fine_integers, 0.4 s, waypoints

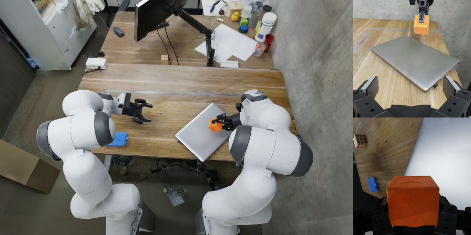R 450 -226 156, 9 77 -63, -16 -61 -78, 51. L 483 143 198, 3 -93 -37, -100 -4 2, 85. Camera -118 -31 1207, 50 3 -87, 5 -100 0
44970,-22604,15602,-22379,2285,-181,5106,48311,14296,19783,15203,-14482,10102,8491

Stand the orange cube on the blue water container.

48987,-6178,20416,-17306,494,42,1126,49861,9706,21536,12597,-12493,11689,8500
